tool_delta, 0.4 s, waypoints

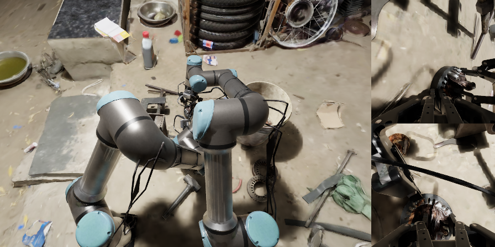R 30 947 753, -6 98 -17, -93 0 37, 43. L 57 963 687, -6 74 67, -7 -67 74, 10. Camera 989, 1 83 56, 100 -1 0

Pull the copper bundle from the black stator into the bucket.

R499500499500500500457 L499500499500500500490
